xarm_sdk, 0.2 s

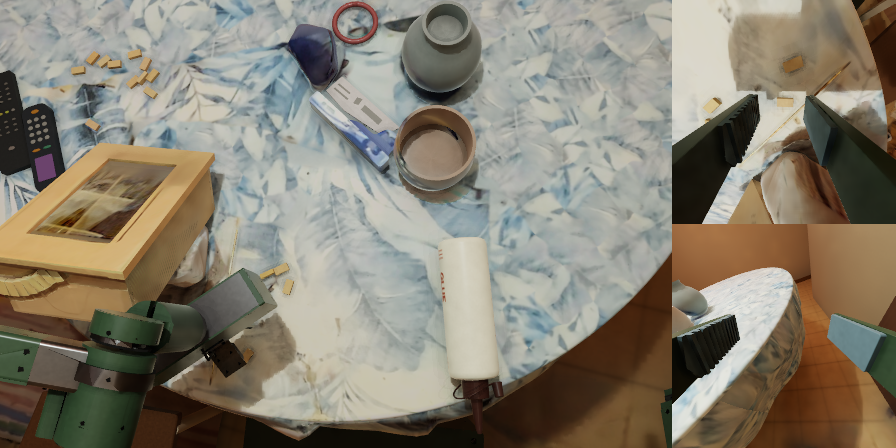R 388 -411 68, 93 -3 -37, -14 -95 -29, 86. L 353 158 49, -1 1 -100, -62 78 1, 40. Camera 370 -39 731, 18 11 -98, 9 -99 -9
right.set_servo_cartesian([388.4, -410.9, 67.8, -141.4, -62.0, -43.9])
right.set_gripper_position(848)
left.set_servo_cartesian([352.9, 158.2, 48.6, 179.5, -0.1, -141.4])
left.set_gripper_position(397)

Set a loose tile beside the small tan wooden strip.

right.set_servo_cartesian([387.6, -411.4, 65.8, -141.5, -62.0, -43.8])
left.set_servo_cartesian([352.2, 158.4, 27.6, 179.6, -0.1, -139.9])
left.set_gripper_position(316)
